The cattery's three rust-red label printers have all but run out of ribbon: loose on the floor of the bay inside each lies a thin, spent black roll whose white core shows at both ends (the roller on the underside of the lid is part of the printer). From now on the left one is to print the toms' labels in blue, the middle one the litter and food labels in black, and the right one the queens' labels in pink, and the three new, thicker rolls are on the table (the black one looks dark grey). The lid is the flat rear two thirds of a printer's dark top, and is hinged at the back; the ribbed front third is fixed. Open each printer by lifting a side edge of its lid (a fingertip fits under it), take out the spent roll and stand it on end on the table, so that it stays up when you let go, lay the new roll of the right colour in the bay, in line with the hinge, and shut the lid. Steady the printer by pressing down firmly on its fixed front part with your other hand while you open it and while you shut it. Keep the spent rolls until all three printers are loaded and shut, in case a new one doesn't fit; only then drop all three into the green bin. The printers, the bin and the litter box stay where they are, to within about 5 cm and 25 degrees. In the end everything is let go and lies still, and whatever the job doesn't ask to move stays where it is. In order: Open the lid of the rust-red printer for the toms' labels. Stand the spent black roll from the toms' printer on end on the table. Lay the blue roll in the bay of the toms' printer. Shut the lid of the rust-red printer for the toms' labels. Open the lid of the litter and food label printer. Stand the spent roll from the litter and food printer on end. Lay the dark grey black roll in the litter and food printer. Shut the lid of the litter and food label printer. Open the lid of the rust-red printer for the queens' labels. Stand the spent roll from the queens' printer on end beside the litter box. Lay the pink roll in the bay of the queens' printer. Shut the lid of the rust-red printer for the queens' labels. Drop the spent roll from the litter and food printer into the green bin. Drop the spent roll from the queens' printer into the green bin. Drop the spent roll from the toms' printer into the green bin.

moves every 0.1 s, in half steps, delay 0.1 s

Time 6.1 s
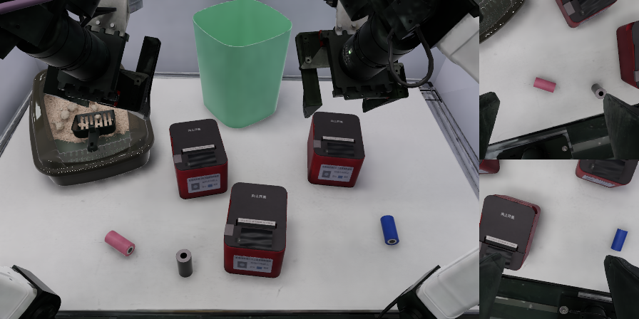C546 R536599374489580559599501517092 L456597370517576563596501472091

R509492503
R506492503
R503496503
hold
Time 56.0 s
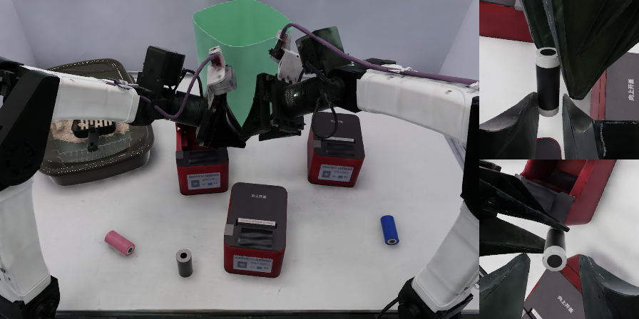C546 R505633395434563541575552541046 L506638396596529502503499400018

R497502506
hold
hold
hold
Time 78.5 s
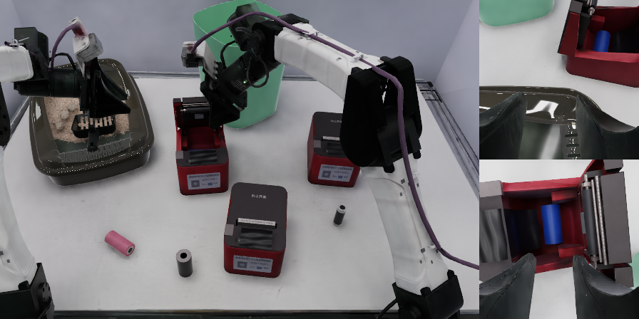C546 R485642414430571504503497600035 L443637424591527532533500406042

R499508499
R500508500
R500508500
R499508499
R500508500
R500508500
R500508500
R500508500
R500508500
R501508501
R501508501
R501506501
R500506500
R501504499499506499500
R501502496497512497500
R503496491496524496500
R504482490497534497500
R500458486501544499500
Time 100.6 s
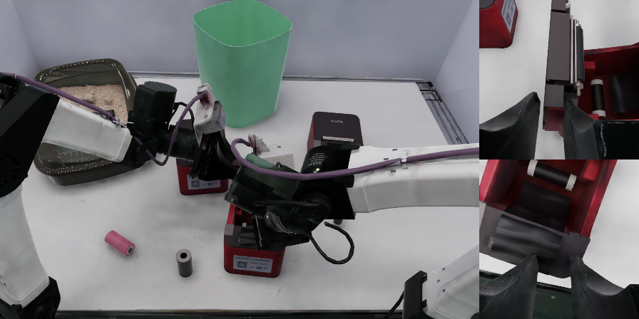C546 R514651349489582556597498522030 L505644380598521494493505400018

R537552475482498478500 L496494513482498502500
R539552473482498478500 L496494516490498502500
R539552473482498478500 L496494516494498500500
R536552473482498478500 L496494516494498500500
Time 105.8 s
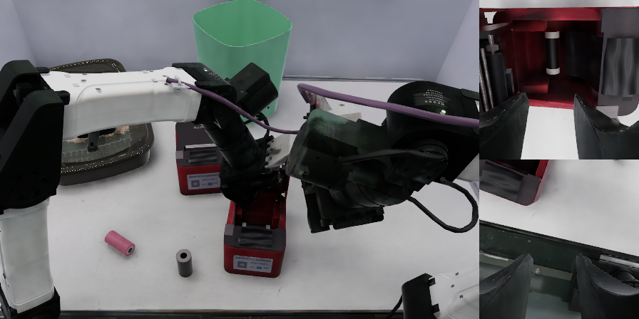C546 R530622337489582556597498523041 L509649365546589493487499401038

L499562504504496525500
L496554507503494517500
L495546509505494510500
L497538506503494506500
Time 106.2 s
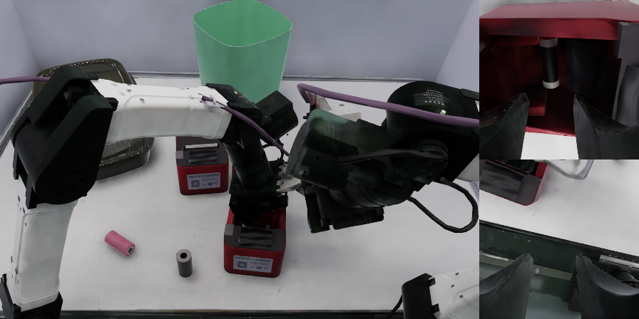C546 R530622337489582556597498523041 L509660365534594494485499401038

L496546502502494504500
L493552496499494504500
L490546496499494504500
L493542496499494504500
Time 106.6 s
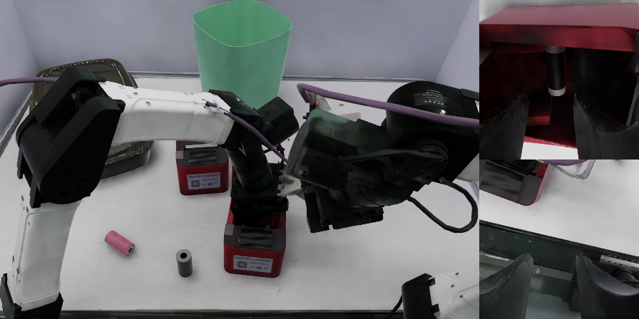C546 R530622337488582556597498523041 L510664366533594496485501401038

L493538496499496504500
L491534495497496503500
L490536493496496504500
L488538492496496504500
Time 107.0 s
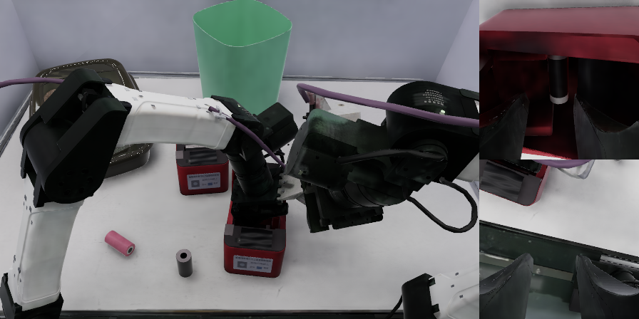C546 R530622337488582556597498523041 L510666367533594497486502401038

L490536493496496504500
L488538492497496506500
L488538492499496504500
L488536492499496504500
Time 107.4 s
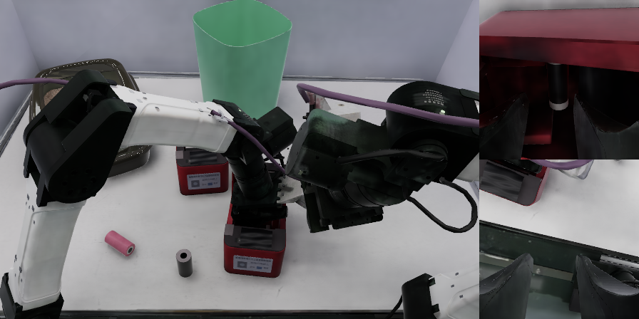C546 R530622337488582556597498523041 L510669367533594497486502401038

L488530492497496503500
L493524493497496503500
L490520493497496503500
L488522492496496504500
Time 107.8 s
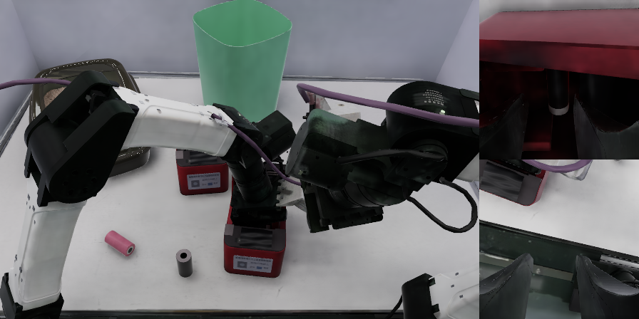C546 R530622337488582556597498523041 L510670367533594497486502401038

L488522492496496504500
L490518493496496504500
L494512495
L496508496
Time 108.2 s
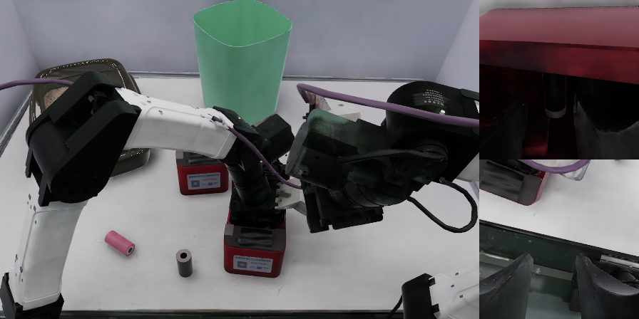C546 R530622337488582556597498523041 L509672366532595497486501401038

L496508496
L496508496499498501462
L496508496499500501462
L497508500501500501476
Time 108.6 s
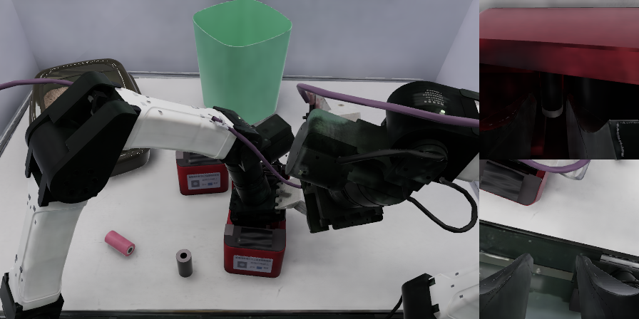C546 R530622337488582556597498523041 L509672365532595496488500401021

L496508502501500501483
L496508502501500501483
L496508502501500501483
R503500503500502508500 L499490501
R504500507500502514500 L499472501500502500490
R508502512501504525500 L501442501499502499490
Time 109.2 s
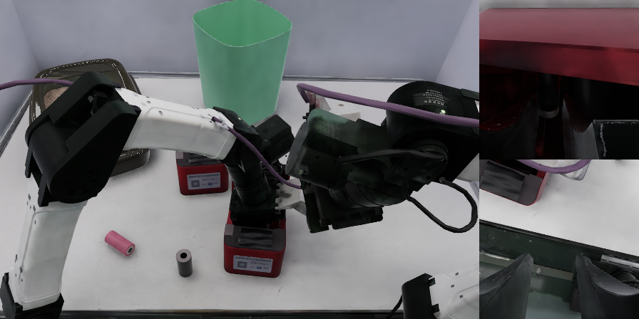C546 R530621337487582556597500523041 L509672365532595496488500401018

R513506518501504531500 L503412500497502494490
R512508519501504537500 L506384503498502487490
R505506521501502540500 L510366504501502479490
R496504519500500535500 L508370500501502476490
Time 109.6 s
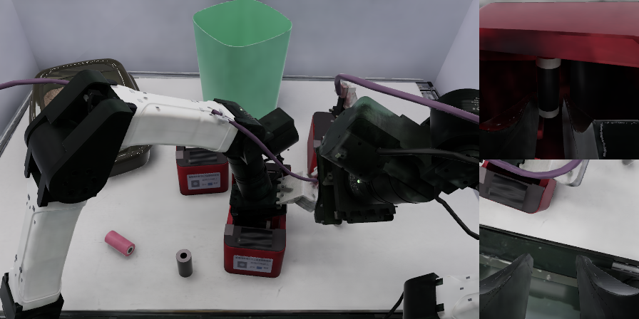C546 R533621340477579557597515519041 L509667365530595495488498401018

R492504517501498537506 L510362498499502472490
R489502517501498537506 L510362501497502468490
R489506515501496534500 L508372500496502469490
R489500517503496538500 L518380489493506461490
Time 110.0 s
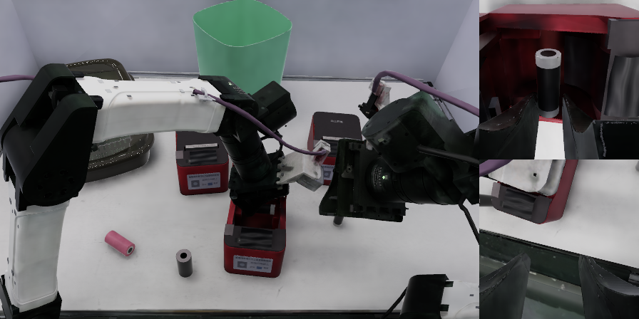C546 R536621343466573559594532514046 L510653364538592494488499401018

R488498519503494544500 L527386476493510452490
R482506519504494542500 L537396466490514444490
R472510518506492541500 L544404462489514438490
R455514510507486528500 L547420462489514435490
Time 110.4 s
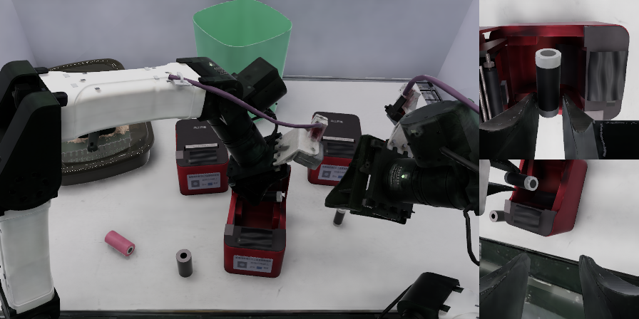C546 R538623347457566562587548509046 L512643361553584490485497401018

R452516510506486520500 L551432463488514434490
R461504510508490512500 L555440464489514432490
R472498509506494511500 L560442468492514430490
R482494508505496510500 L550440481497512442490
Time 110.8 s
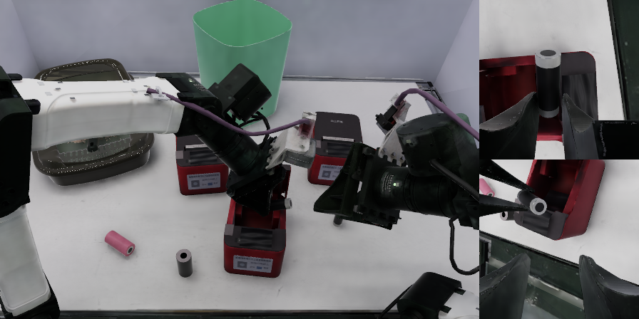C546 R534626347450562560583554513046 L516642355569570481480493402018

R486496509503500508500 L549438486498512443490
R487500505502498507500 L548436490501510446490
R487500505 L541444486501510449490
R492500503 L532444489501510458490
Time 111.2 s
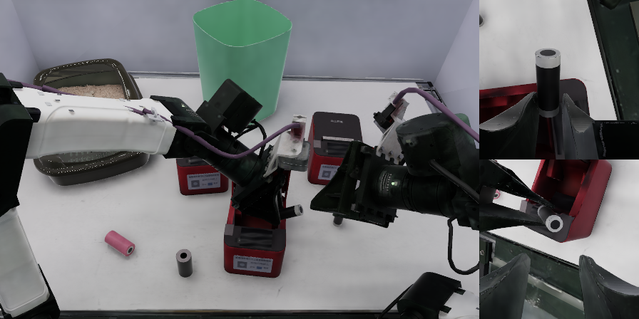C546 R533626347448561560582555515046 L521642352579557477477493403018

R494496503 L531440493503510459490
R496496502 L529438492504510460490
L527446489503510462490
L522446491503508467490
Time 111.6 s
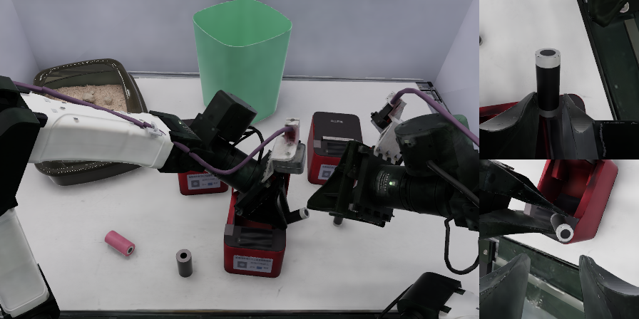C546 R532625348446559560581557517046 L524643350585546475475493403018

L522444491503508467490
L521446492505508469490
L517450494505508472490
L513450495505508477490
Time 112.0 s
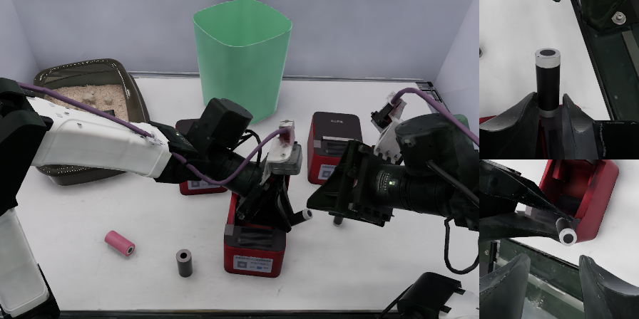C546 R532625348446559560580557516046 L525643349588539474474494404018

L511450500506508481490
L508454500507508484490
L507456498507506484490
L507456498507506484490
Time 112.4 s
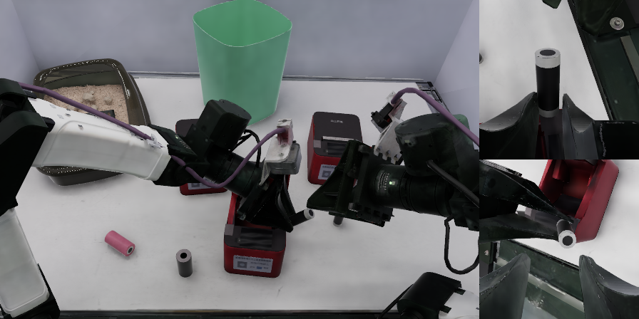C546 R532625348446559560580557516046 L526642349589537473473494404018

L506460500505506486490
L503466500504504490490
L503476500504502493490
L504486501
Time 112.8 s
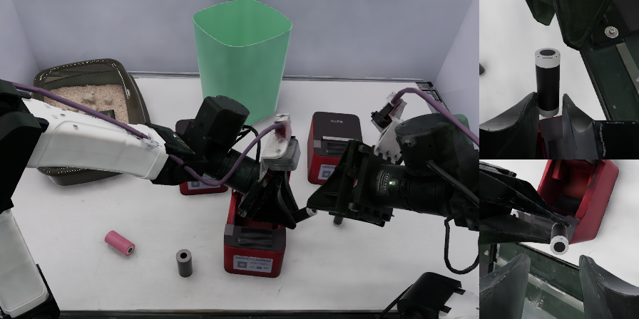C546 R532625348446559560580557516046 L527638348590532471470497405018

L503494503
L502498504
L502500504
hold
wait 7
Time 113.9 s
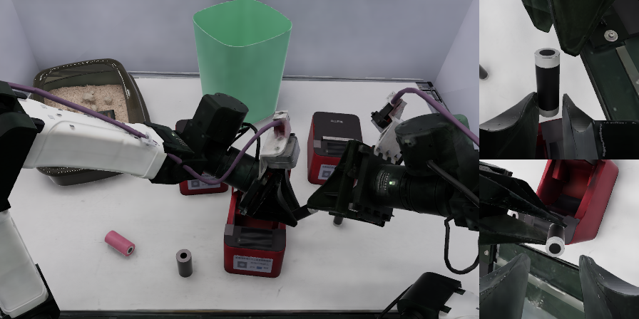C546 R532625348446559560581557516046 L527637348590531471470499405018

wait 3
R493512502
R487524505
R487522505
R481516509
R478504512507502504500
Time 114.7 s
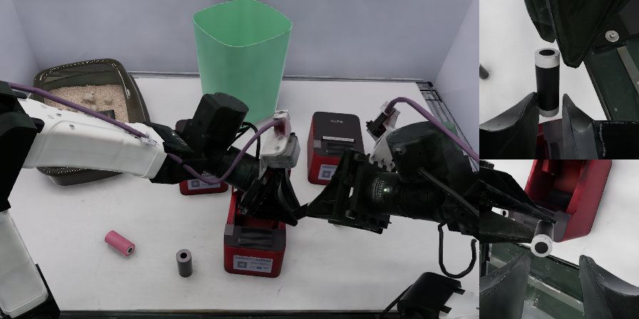C546 R532630347448562558582555514046 L527637348591531471470499405017

R476506514507502504500
R479506513506502503500
R479504516506502503500
R479504516506502503500
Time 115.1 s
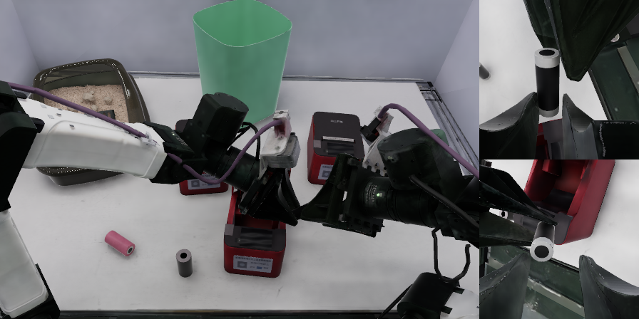C546 R530632347448562559582555514046 L527637348591531472470499404017

R478506515506502503500
R479504513506502503500
R483500512504500504500
R486494512506500505500
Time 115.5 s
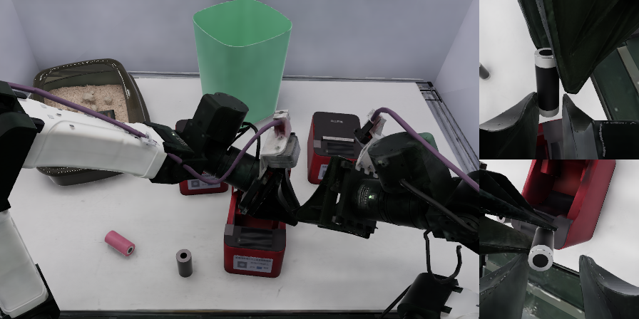C546 R528634348449562559582555514046 L527637348591531472470499404017

R490492510506500505500
R489492506504500504500
R489492506
R492492506
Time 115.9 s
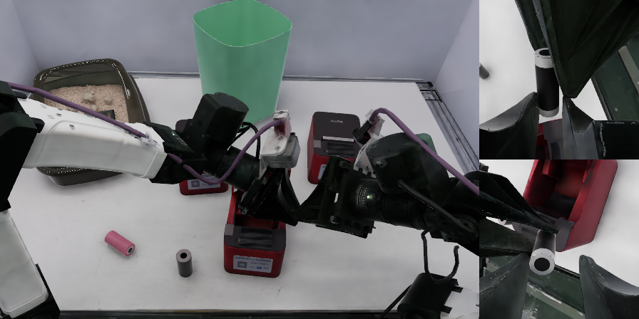C546 R528634349448561559582556514046 L527637348591531472470499404018

R495496506
R497500503
hold
hold
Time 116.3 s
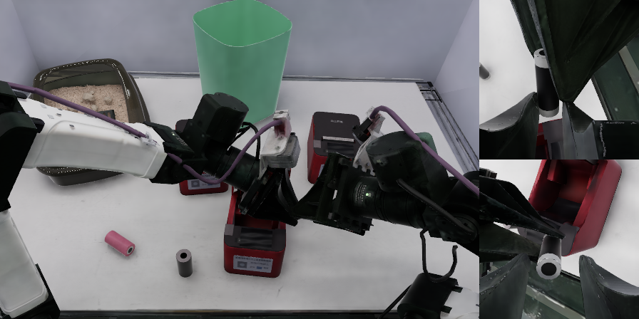C546 R527633349447560561581557515046 L527637348591531472470499404018

hold
R500502500500500500460
R500502500500500500460
R500502500500500500467
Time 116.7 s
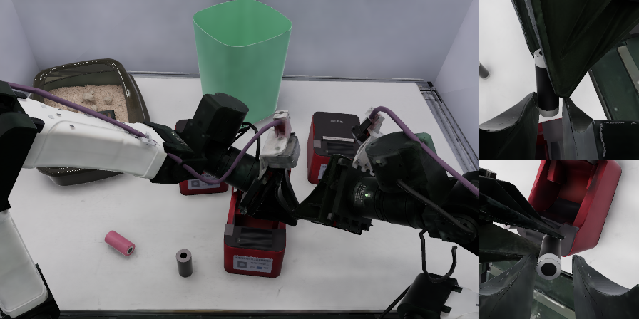C546 R527633350447559561581557515026 L527637348591532472471499404018

R504504498500500497483
R504504498500500497483
R504504498500500497483
R504504498 L500500497500502500525
R504504498 L500500497500502500525
R504504498 L499500499500502500523
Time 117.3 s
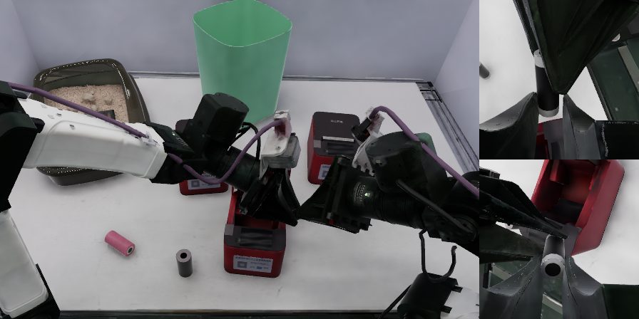C546 R526633350447559561581557515018 L527637348591532472471499404029

hold
hold
R499496499
R499496499
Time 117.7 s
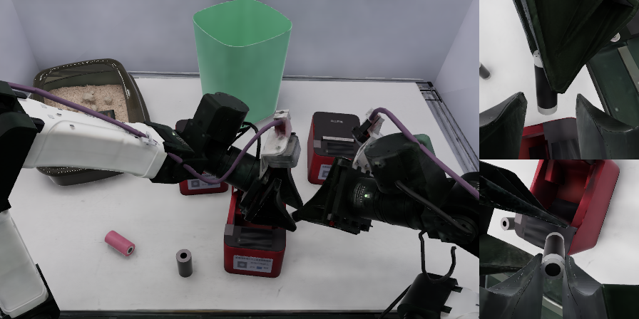C546 R527634350448560561582556514018 L527637348591532472471499404042

R508482497 L483504503
R518470492 L469508510
R542478501496500493490 L440510515500498500500
R560484512495502487490 L416512514
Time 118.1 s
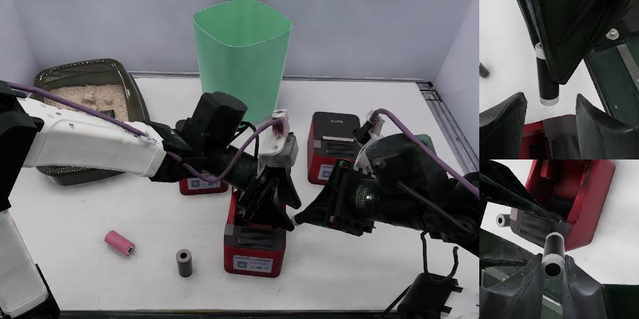C546 R529634349449562560583555514018 L526637349590531471470499405042

R573508522492502479490 L398510498497496500500
R573528516489498473490 L395504484499496499500
R563534512486492474490 L403504475497496497500
R560532515486490474490 L406518472497496497507
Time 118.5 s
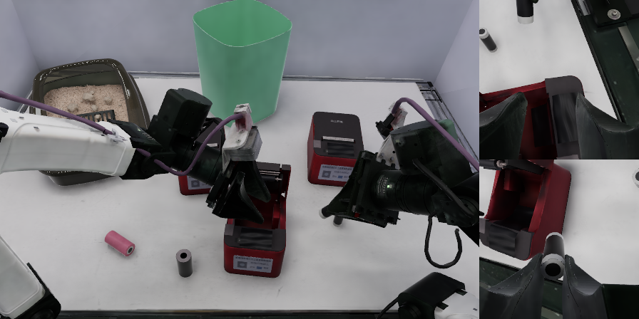C546 R541637354462569562589546504018 L512637352592531475474500403042

R562532519489490473490 L407534474496496499507
R563530520491492475490 L407546474497496500506
R565528525492492473490 L409552475497496500500
R566530526492494473490 L413552473496496499500
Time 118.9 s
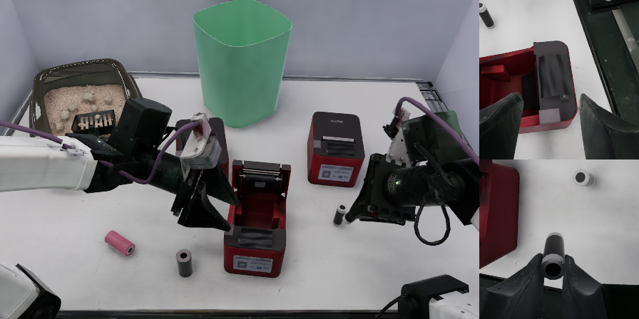C546 R552644357473578557594533499018 L500639351593529479478500402048

R567532527491494472490 L414554472496496499500
R569532532493496472490 L418560470496498499506
R572532537495498470490 L422564469496498499506
R574530541498500470490 L430566467
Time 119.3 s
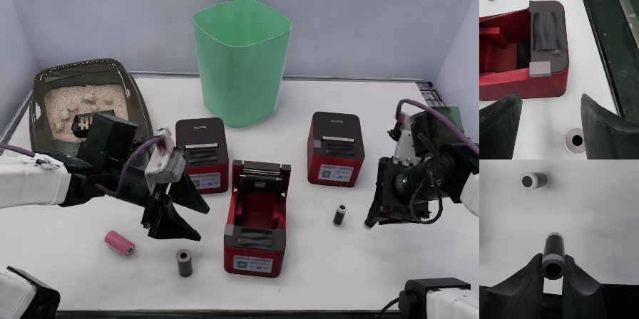C546 R563651360486586548598518496018 L486645350595528485484502401052

R575540543499500472490 L435570464494502497500
R574548541499502472490 L441570464494502497500
R552536532502500480490 L459558462491504497500
R533536526505500486490 L469546460491504497500
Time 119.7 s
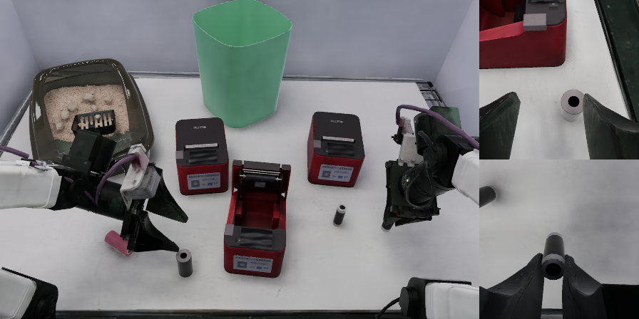C546 R573658364497590543600506495018 L478653350595528488487503401054

R518538522510500493490 L476534461493504496500
R512540517507500496490 L480526465493502496500
R509536514506502497490 L486522465489502498500
R508522518507502498490 L493516466489504498500
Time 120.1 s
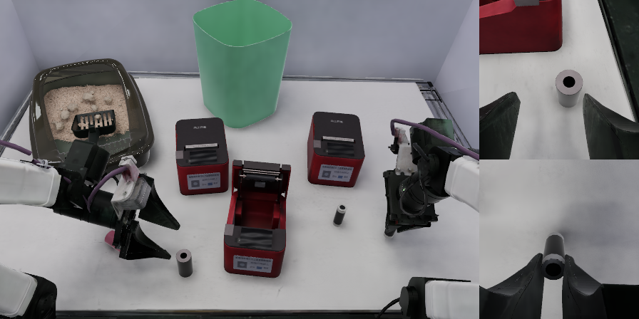C546 R576666365502591542600500496018 L474657349595528488486505401054

R508518518508502500490 L495512468489502498500
R506518514507502501490 L495512470486502498500
R505520510506502500490 L495510470486502498500
R505512510506502500490 L496510475489500498500
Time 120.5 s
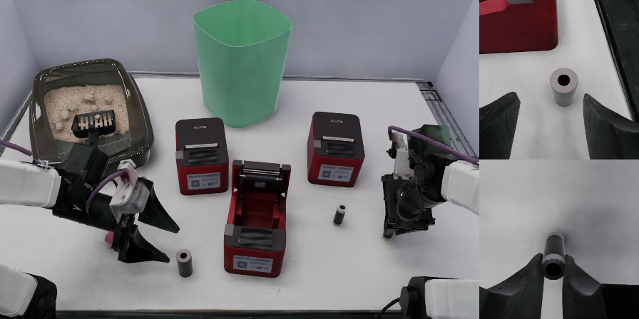C546 R577669366502590544600499496018 L474658348595527487485504401054

R503512506 L497508483490500499500
R503512500500502503514 L498504490
R501512496499502501513 L500496503
R501512493497502503512 L502496504
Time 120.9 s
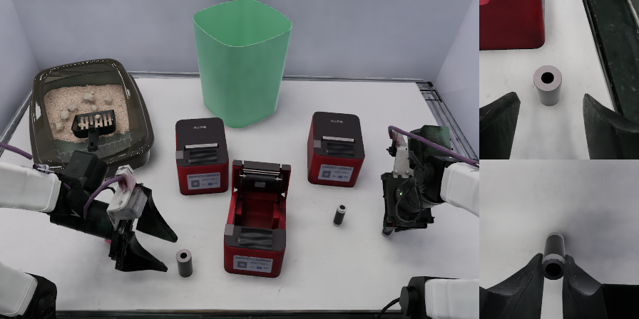C546 R577670368503589546600499496024 L473660345595526485485499401054

R500506497 L500498506
L500498506
L502498504
L502496504
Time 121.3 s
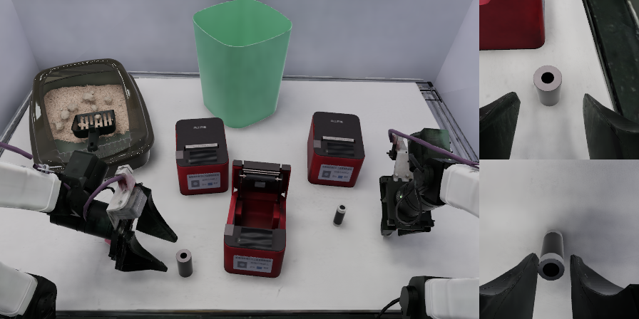C546 R577671367503589545600499495030 L473660345595526485485499401054

R499500501501500501516 L502496504
R499500501501500501516 L502496504
R500500500500500500512 L502498504
L502498504
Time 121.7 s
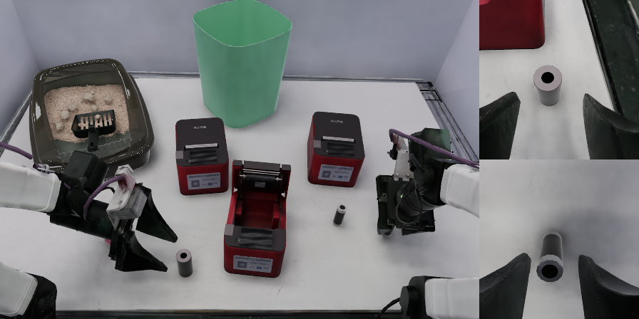C546 R577671367503589545600499495045 L473660345595526485485499401054

hold
hold
R499482499
R500462500
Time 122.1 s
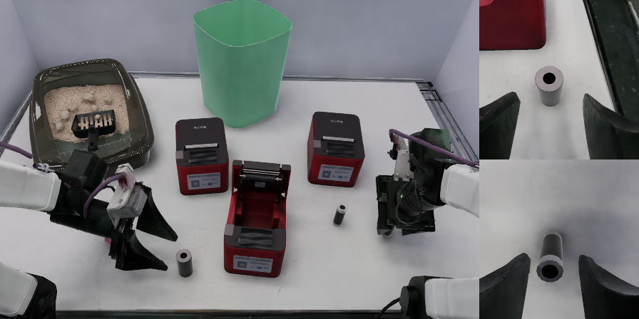C546 R577671367503589545600499495046 L473659345595526485485499401054

R500446500
R499436504
R499440501
R498454493
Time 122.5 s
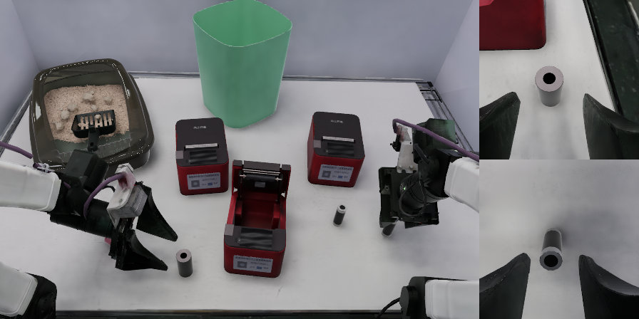C546 R577665368503588547600499495046 L473659345595526485485499401054

R498464490
R497468492
R498468496
R500466497
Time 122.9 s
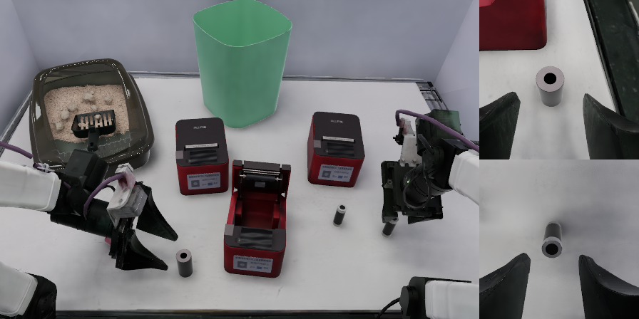C546 R577661367503589545600499495046 L473659345596526486485499401054

R499464499
R499464499
R499470499
R499476499
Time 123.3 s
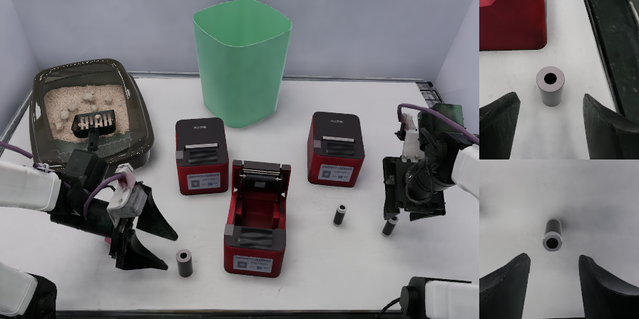C546 R577658367503589545600499495046 L473659345596526486485499401054

R499482499
R500482500
R499484501
R499490501
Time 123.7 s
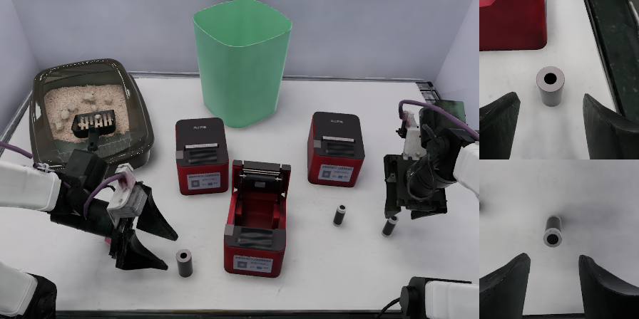C546 R577657367503589545600499495046 L473659345596526486485499401054

hold
hold
hold
hold
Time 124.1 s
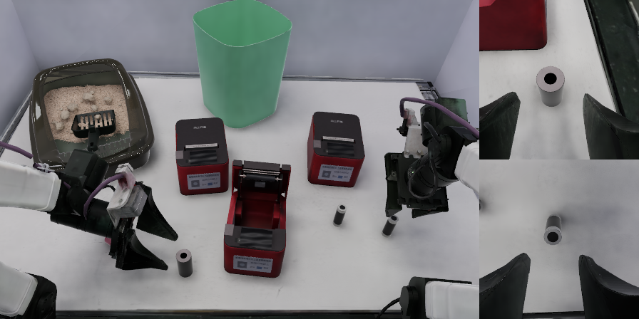C546 R577656367503589545600499495046 L473659345596526486485499401054

hold
L513514498
L524528498
L535542495
L538554492
L533548500
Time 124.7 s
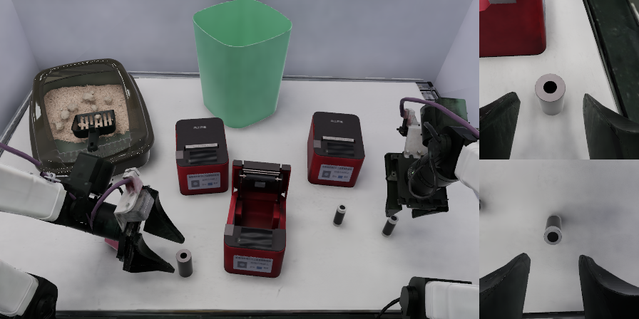C546 R577656367503589545600499495046 L476661345596525484484500401054

L527536509504494501500
L522526512507492501500
L519524509507494501500
L507518504504494501500
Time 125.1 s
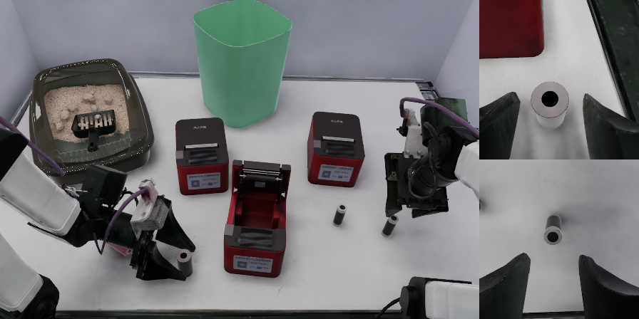C546 R577656367503589545600499495046 L481667344595525483483498401054

L499514501504494501500
L493510499503494503460
L491512495500496503460
L493512493499496504460
